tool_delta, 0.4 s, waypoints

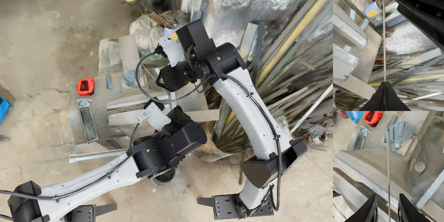R 7 621 320, -57 80 16, 69 36 63, 25. L 54 651 240, 18 51 84, 55 -76 35, 1. Camera 885, 3 94 34, 100 -3 0

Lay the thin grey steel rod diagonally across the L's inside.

R502501519500499499495 L500500500500500500499
